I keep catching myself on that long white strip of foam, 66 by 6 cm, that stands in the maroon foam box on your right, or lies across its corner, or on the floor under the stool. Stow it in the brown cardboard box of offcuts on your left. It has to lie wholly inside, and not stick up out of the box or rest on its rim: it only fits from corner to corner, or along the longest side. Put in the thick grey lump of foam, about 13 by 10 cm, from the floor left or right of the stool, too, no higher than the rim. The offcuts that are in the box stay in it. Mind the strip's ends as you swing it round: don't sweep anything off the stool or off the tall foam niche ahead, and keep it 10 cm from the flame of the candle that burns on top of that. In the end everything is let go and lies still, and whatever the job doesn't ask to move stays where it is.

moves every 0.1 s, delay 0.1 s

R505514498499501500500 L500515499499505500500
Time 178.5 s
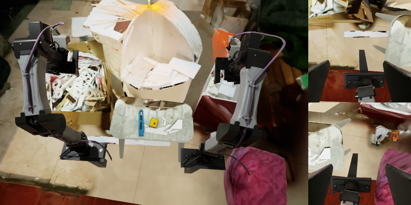C562 R580667366500588547600501497087 L404666374505589545600498493087

R510528496497501501500 L500529498499509500500
R510525495 L501527496499510500500
R512523493500501500500 L501526494500512499500
R512524493502500500500 L501528495503513499500
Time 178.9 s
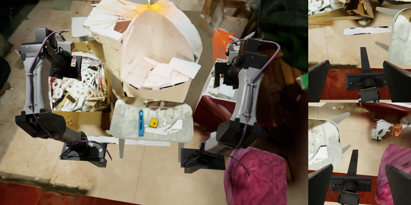C562 R583678366500591541600502495087 L404677374508591541599498486087

R514530490501501500500 L501535494502515499500
R509521493 L502525494501513499500
R509522493500500501500 L502525495501513499500
R511525494 L501528496503514499500
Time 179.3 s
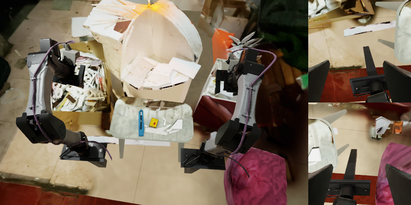C562 R586688363501592539600502493087 L404687372512591539597497476087

R514532492500500500500 L501536494502516499500
R509522493 L502526495502513498500
R509521493501500500500 L503526495502513498500
R511525495502500500500 L502528496503514498500
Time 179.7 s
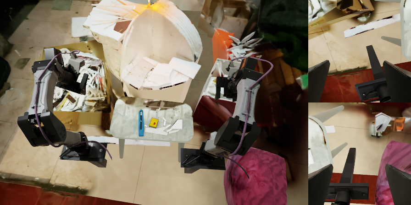C562 R590700361501593536600503491087 L404699371518592536593496463087

R513532492500501501500 L502536494502516499500
R509523493 L502526496502513499500
R509524494500500501500 L503526495502513498500
R511529495 L502530497503513498500
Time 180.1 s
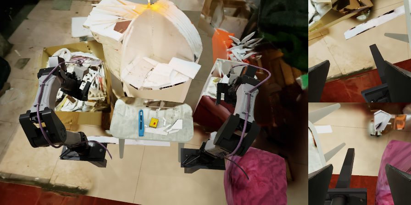C562 R594709359501594535599503489087 L404709369522592533588496453087

R512537492499500501500 L503538493502515498500
R508528493 L503528495501512498500
R508529493498500502500 L503530494501513498500
R511532494 L502534496502514498500
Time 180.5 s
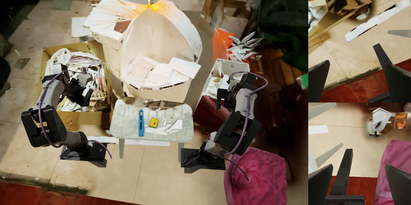C562 R597719357501594533599503488087 L404720367526592531582496443087

R513539491498501501500 L503542492500515497500
R507530491497500502500 L503531493500512497500
R508529491 L504531493501512497500
R511532493499500500500 L503533494502513498500
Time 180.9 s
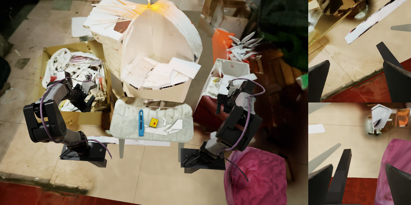C562 R600730354501595531599504486087 L404732366529592527575495434087

R512539489 L504541490501515497500
R507530490498500502500 L504531491500512497500
R507529489498500502500 L504530491501513497500
R510532492499500501500 L504532493503513497500
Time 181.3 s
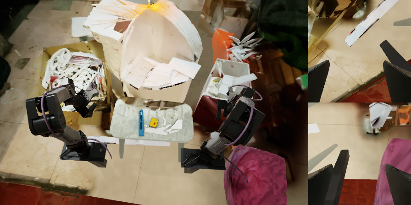C562 R604741351501596529599504484087 L404743363533592523567495426087

R510539489498501501500 L505540489501515497500
R506530489 L505530489500512497500
R506529489 L505529490501512497500
R510532490500500500500 L505532492503513497500
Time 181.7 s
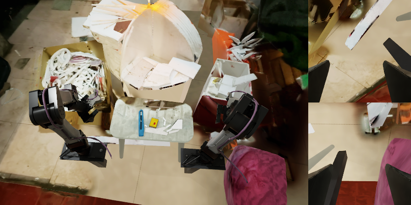C562 R607753349502596528598503483087 L405755361535592519556495417087

R510539486498501501500 L506539487501514497500
R504529487498500502500 L506529487500511497500
R505529488498500501500 L506528488501511497500
R509532490 L505531491503512497500
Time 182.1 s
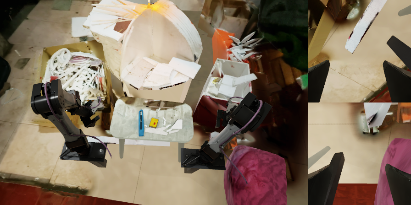C562 R609763346502597526598503481087 L405766358537592514547495412087

R509540486498501501500 L506538486501514497500
R504530486498501502500 L507528486500511497500
R504529487 L507527488501512497500
R508531489499500500500 L506531490503512497500
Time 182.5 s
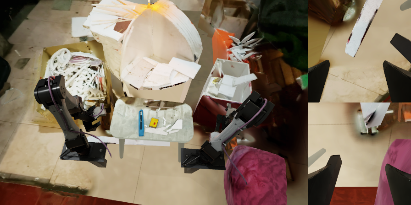C562 R612775343502597525598503479087 L406778355539592511536496407087

R508539485498501500500 L507538487502514497500
R505529488 L507527488501511497500
R509528491 L507526491502511497500
R513531493500500498500 L505530498504511498500
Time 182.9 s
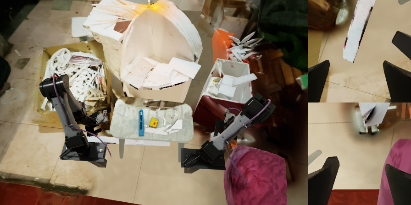C562 R613786338502597523597503478087 L407789350540591506525495403087

R513539490 L507538494503513498500
R511528492 L507527494502510497500
R512528494500500498500 L507527495502511498500
R515532496501501497500 L508531498504511498500
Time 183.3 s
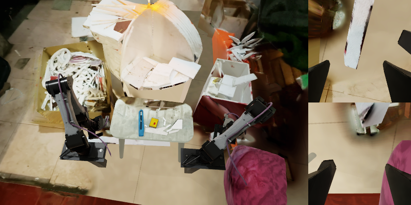C562 R614797335501598522597504477087 L408799349541591503516496401087

R515540493 L509539496503513499500
R509530492 L509528494501511498500
R510530495499500498500 L508528497502510499500
R512532499 L507532502503509499500
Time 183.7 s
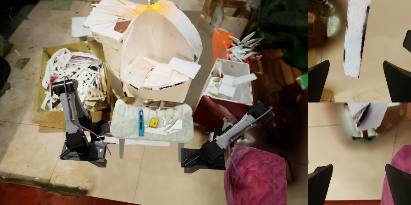C562 R616809332502598521597503475087 L410811347541591501506498400087

R512536498 L508536499502510499500
R509530496 L507530496501508499500
R508525500 L505524500502506499500
R509520504 L503520502502504499500
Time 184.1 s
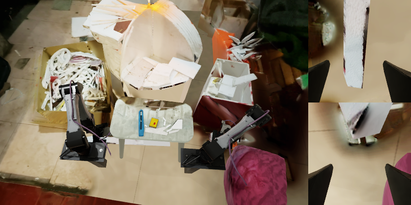C562 R617819332502598521597503475087 L411822346542591498500498400087

R509518506500499498500 L503517502501503499500
R506515505 L503515502501503499500
R505513505 L503512501
R503511503 L504510500
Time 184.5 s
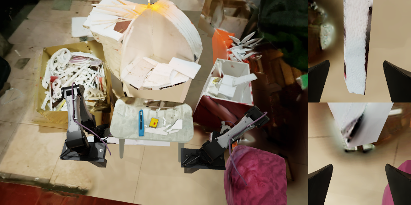C562 R619824333504598521597502475087 L411827347542591499499499400087

R502511504 L504509499
R502510504500499500500 L504509499
R502511504 L503510499499502499500
R502508503 L503507499
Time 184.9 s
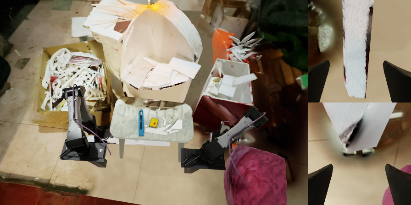C562 R620827334504598521597501476087 L411830347542591498498499400087

R500506502 L503504499
R499503501 L504502497
R498503501 L505502496
R499503501 L504501497
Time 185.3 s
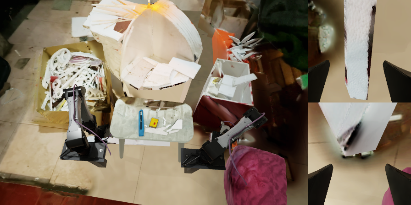C562 R620828334504598521597501476087 L411832347541591498497499400087

R499503501 L502500498
R499502501
hold
hold
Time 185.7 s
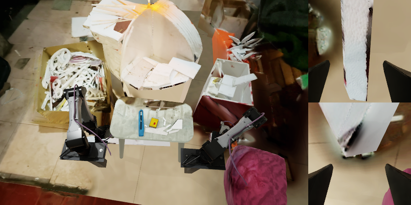C562 R620829334504598521597502476087 L412832347542591497496498400087

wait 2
R500507501 L501511500
R501512502 L501520500500501499500
R500514502 L501523499
R500514503 L501519500
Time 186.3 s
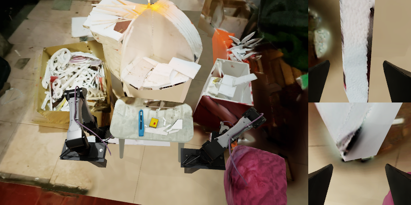C562 R620832335504598521597501477087 L412836347542591497496498400087

R501513503 L500515502
R501512504 L500512502
R501510502 L500510501
R501509502 L500509500
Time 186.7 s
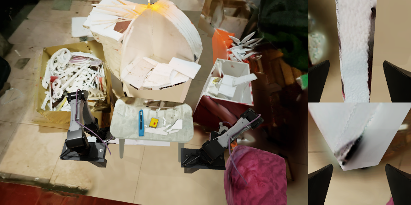C562 R620837336503598521597502477087 L412842347542591496495498400087

R501508502 L500508500
R501508502 L500508500
R501508502 L500508500
R500506501 L500505500
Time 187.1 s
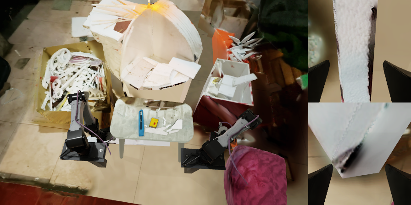C562 R620840337503598521597502477087 L412845347542591496495498400087

R500502500 L500502501
hold
hold
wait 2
R501500500500501500460 L500500500501499500460
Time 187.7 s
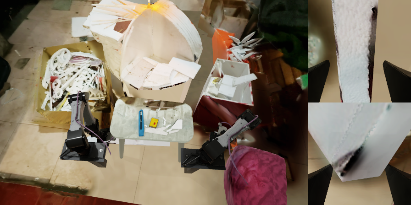C562 R620840336503598521597502477087 L412845347542591496495498400087

R501500500500501500460 L500500500501499500460
R501500500500500500460 L500500500500500500460
R501500500500500500460 L501500499500500500460
R501500501500500500460 L500500501501500500460
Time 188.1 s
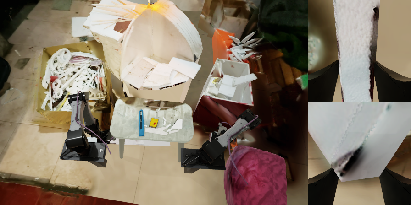C562 R620840336503598521597502476063 L412845347542591496495498400055

R501500501500500500460 L500500499500500500460
L500500499500500500460
R500484500 L500490499
R500469500 L500480499
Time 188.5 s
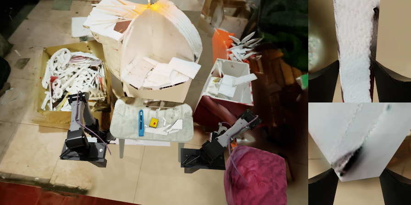C562 R620840336503598520597502476063 L412845346542591497495499400055

R501453502 L491461497497498500490
R509444510502500498490 L479447505497496501490
R513451514503501498490 L471447514499495503490
R509461513503501499490 L468454513499496505490
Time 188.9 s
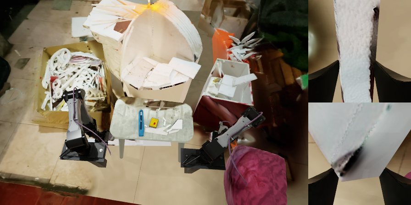C562 R618828335501598519597504476063 L411834342545589492498492400055

R504470509 L469460504496497505490
R499477506502500501490 L476470499496498505490
R500477507503500502490 L473470503497498506490
R501475510503500502490 L471466503495498506490
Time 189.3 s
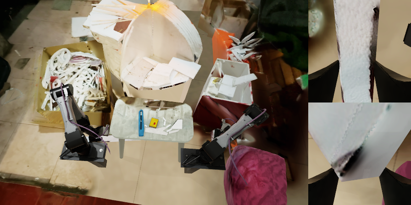C562 R618821335500598518597505475063 L404822343544589490504487401055

R502472512504501501490 L467460504494497506490
R504477513505501500490 L470470508497498507490
R501477512505500501490 L470470509495499508490
R498476510504500502490 L471468504491499507490
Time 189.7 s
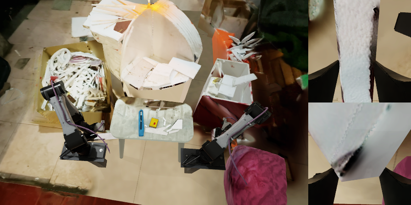C562 R618816336498598519596507474063 L398812343543589485509480402055

R497474510504500502490 L467466508491498508490
R500476511504500501490 L464471516495497510490
R498472512504501503490 L461466515490497512490
R495467512504501504490 L459458512484497513490
